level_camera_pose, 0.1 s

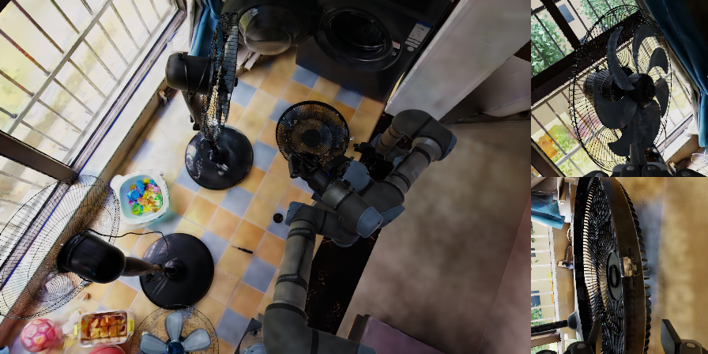R 510 1853 674, -88 35 33, 33 93 -14, 52. L 66 953 339, -67 16 72, 68 51 52, 0. Camera 1929, 0 97 26, 100 0 0
R628963419412535533533593486052 L517738335433516572568551552000

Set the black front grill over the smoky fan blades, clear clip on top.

R628965418413534535532594488053
